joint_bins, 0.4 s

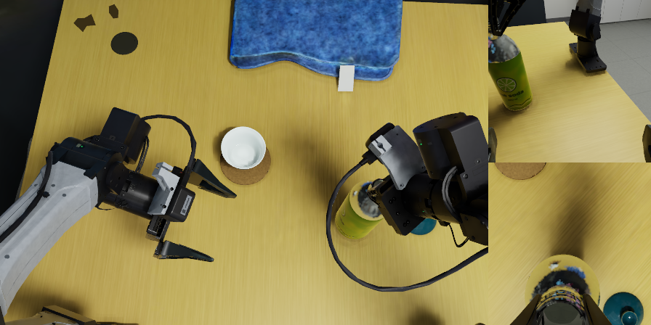R joints 29 70 64 -58 -6 -11, 242 -157 190, 34 31 -89, 66 -75 -1, 25. L joints -16 83 52 -55 76 87, 178 88 192, -26 -93 -24, -96 27 1, 97. Camera 30 49 845, 35 0 -94, 4 -100 1

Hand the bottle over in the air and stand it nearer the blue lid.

128 127 120 135 128 128 38 128 128 129 127 128 128 255
